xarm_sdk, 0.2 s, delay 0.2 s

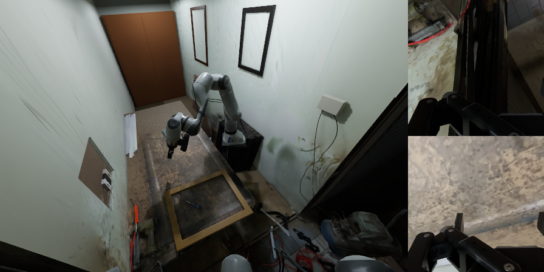R 432 -128 242, 30 -23 -93, 1 97 -24, 87. L 345 627 389, 46 2 -89, 0 100 3, 87. Camera 60 583 1001, 13 -76 -64, -99 -13 -6
right.set_servo_cartesian([432.4, -128.2, 241.8, -165.5, 16.8, -176.3])
right.set_gripper_position(847)
left.set_servo_cartesian([345.1, 626.7, 388.6, 178.4, 27.2, 179.3])
left.set_gripper_position(845)

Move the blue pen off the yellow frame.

right.set_servo_cartesian([340.1, 21.8, 184.8, -174.9, 12.0, -184.6])
